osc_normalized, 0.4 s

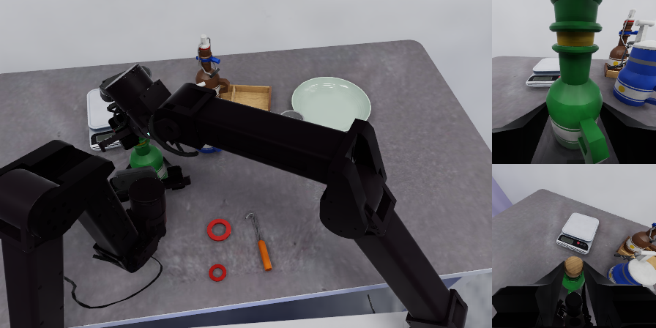R 406 177 185, 65 43 -63, 55 -83 0, 30. L 404 180 52, 97 12 -20, 13 -99 1, 70. Camera -117 14 717, 60 -6 -80, -10 -100 0

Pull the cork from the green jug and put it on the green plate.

[-0.003, -0.002, 0.078, 0.000, 0.000, 0.000, 1.00, 0.000, -0.001, 0.000, -0.004, -0.003, 0.002, 0.35]
